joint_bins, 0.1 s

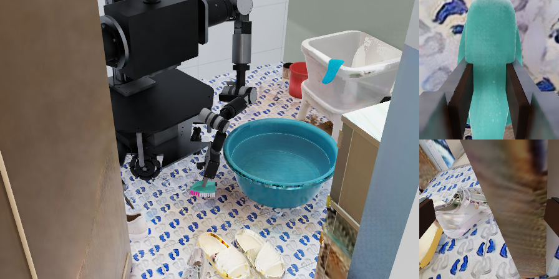R joints 68 -78 -76 -115 33 27 1, 407 -467 237, 94 2 -35, -10 -95 -30, 74. L joints -108 -106 160 -77 -25 89 61, 319 -17 70, -17 -21 -96, -73 69 -2, 18. Camera 1501 -1047 1363, -61 55 -56, 67 74 0

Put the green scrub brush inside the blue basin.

128 128 128 128 128 128 128 255 125 127 127 122 126 136 125 0
